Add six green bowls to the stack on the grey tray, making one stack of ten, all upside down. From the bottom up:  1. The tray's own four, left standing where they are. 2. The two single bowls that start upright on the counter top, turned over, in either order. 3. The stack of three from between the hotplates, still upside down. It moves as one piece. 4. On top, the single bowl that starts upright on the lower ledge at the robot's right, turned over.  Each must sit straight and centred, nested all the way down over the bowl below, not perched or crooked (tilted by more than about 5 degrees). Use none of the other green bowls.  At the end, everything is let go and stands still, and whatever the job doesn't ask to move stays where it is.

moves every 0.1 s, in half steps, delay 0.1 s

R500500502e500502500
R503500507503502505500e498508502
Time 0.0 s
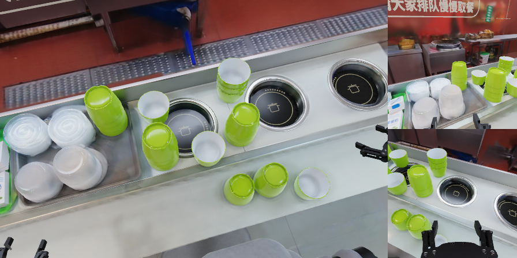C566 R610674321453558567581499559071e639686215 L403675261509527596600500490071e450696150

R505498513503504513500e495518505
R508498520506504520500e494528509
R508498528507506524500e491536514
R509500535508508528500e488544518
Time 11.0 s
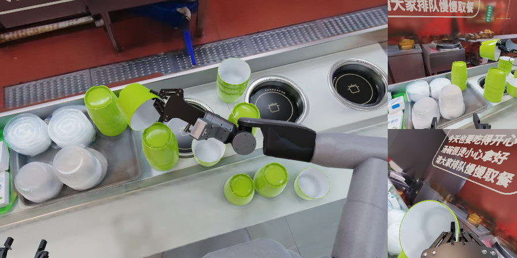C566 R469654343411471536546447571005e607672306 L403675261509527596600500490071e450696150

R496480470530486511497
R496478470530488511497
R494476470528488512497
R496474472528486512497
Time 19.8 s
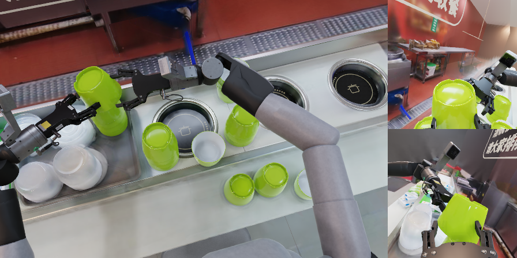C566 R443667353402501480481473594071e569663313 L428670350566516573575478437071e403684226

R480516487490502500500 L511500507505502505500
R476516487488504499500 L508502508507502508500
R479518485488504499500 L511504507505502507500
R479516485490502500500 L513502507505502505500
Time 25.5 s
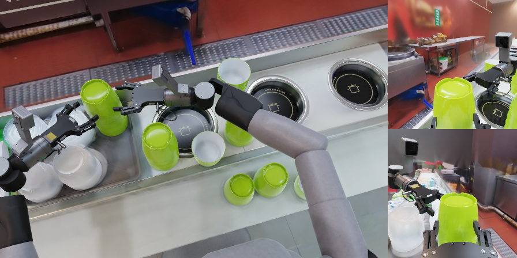C566 R442687361400504499499501600060e570670313 L417690351558522578580500440071e403685221

R581446522499498467480 L450444438
R582432535500498465471 L445442434
R579434540498496465480 L447442435
R546456531500498480489 L467466462
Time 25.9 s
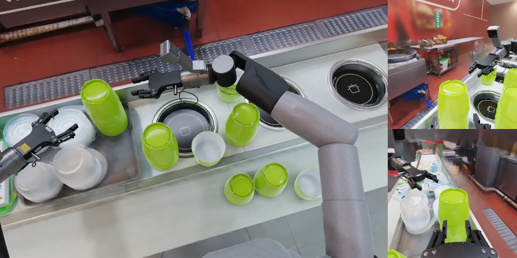C566 R458677366405530494496506600024e578658313 L407678337559522578580500440071e400680213

R513480515 L488488489
R499506496
R500506498
R500506498
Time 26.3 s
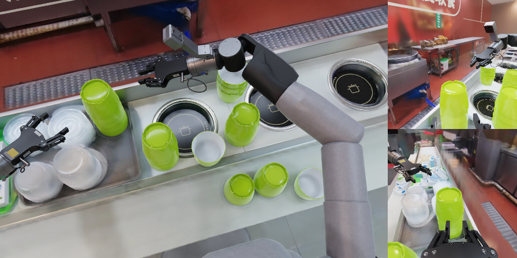C566 R459674368405532495497504600023e578653313 L406677336558523578580500440071e400678211

R502506498
R502506498
R502506498
R502506498
R502506498
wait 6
R502510490501498494500e504494499
R518542463502492474500e509474496
R547578437501484451500e517450489
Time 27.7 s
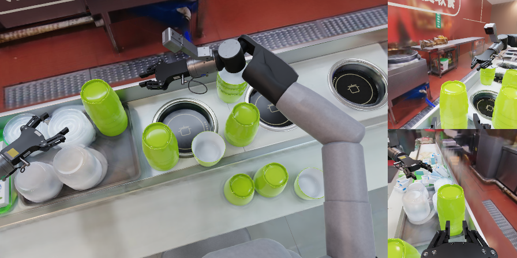C566 R461678366407537494495505600023e579652313 L406677336558523578580500440071e400678211

R588602425501484433500e522430482
R630610433499490422500e530422476
R663598442497496423500e531422470
R668578455495502431500e530428468
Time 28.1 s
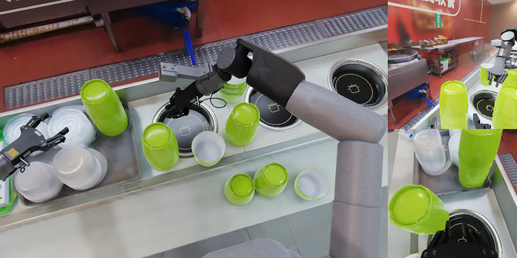C566 R486703349443580484490513599023e584639309 L406677336558523578580500440071e400678211

R648552469494506443500e525444471
R594524482497506467500e516466481
R536504494501504488500e510484490
R508498500
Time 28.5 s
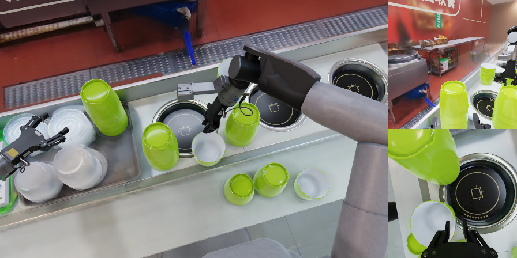C566 R507711344466592482498518598023e588631305 L406677336558523578580500440071e400678211

R500496502
R499496504
R499496504
hold
hold
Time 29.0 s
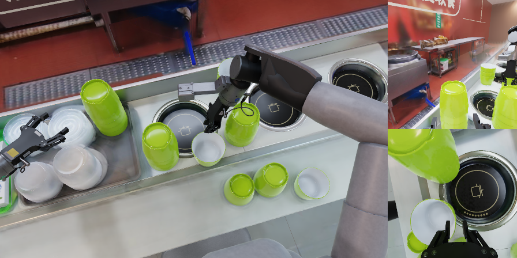C566 R507711345466593483498517598023e588630305 L406677336558523578580500440071e400678211

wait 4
R498510498
R497520495
R497526493
R497526493
R499526494e512528511
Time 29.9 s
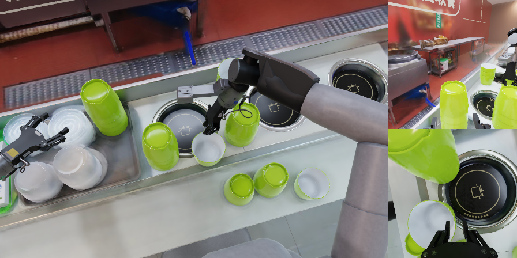C566 R507714344467593484498517599023e588632305 L406677336558523578580500440071e400678211

R499528494e514530511
R498530491498500502495
R502530492498500502495
R501528494500500502495
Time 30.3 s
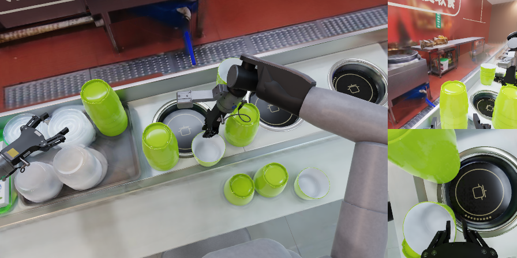C566 R506719343466593483498517599020e589636307 L406677336558523578580500440071e400678211

R501528494
R501518494498500500483
R501508496498500500483
R500504500500500500494
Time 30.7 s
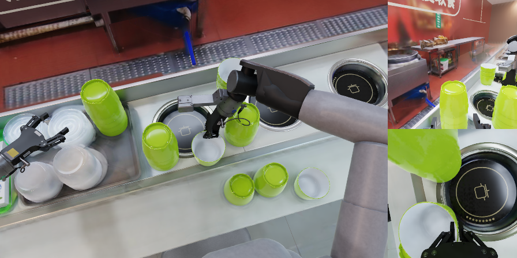C566 R507723343466593483498517598003e590637307 L406677336558523578580500440071e400678211

hold
hold
hold
R500486498
R500470498
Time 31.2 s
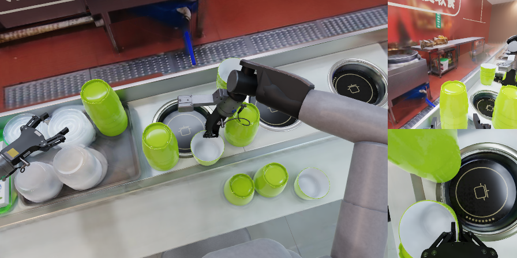C566 R507723343466593483498517598003e590637307 L406677336558523578580500440071e400678211

R498440502
R495420503503500505498
R493398505510500510498e526466477
R493386503511500513498
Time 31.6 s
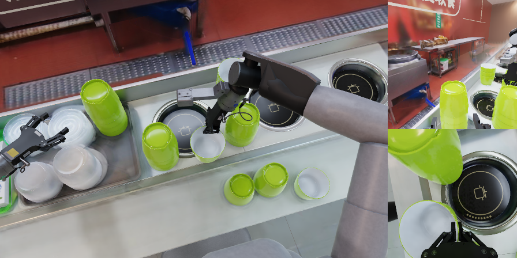C566 R506711342465592484497516599003e591633305 L406677336558523578580500440071e400678211

R493426503506500510498
R497472503
R502496500
hold
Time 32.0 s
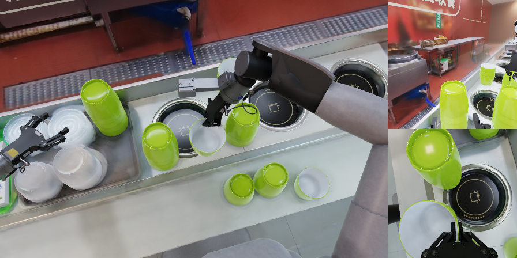C566 R505699343460591487496512599003e595629302 L406677336558523578580500440071e400678211

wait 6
R500476498508498508498
R500452498516498518498
R498434498523498528498
R499430496524496530498
R495434495524496530498
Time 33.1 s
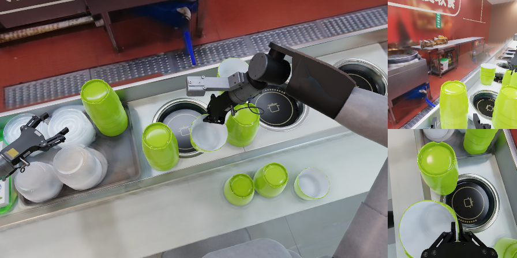C566 R505688342446584499494497600003e606630297 L406677336558523578580500440071e400678211

R493438496526498530498
R489444495524498530498
R487446495524496530498
R482452496524496530498
